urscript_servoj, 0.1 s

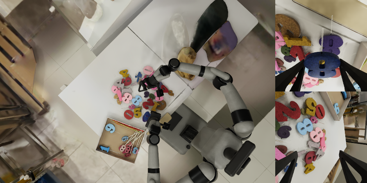R joints -58 31 -48 -73 -14 -45 -51, 536 -5 172, 11 69 -71, 37 64 68, 85. L joints -55 66 -62 -128 -34 -19 -69, 373 112 93, 15 -7 -99, -30 95 -11, 66. Camera 517 95 1366, 3 -5 -100, -78 -63 0
servoj([-1.0159, 0.5384, -0.8295, -1.2727, -0.2475, -0.7818, -0.8980]) # right
rq_move(15) # right
servoj([-0.9612, 1.1596, -1.0765, -2.2269, -0.5862, -0.3250, -1.2063]) # left
rq_move(68) # left

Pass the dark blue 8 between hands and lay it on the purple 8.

servoj([-1.0589, 0.4824, -0.8569, -1.2298, -0.2808, -0.7289, -1.0018]) # right
rq_move(12) # right
servoj([-0.9578, 1.1657, -1.1213, -2.2562, -0.6671, -0.2560, -1.2640]) # left
rq_move(183) # left
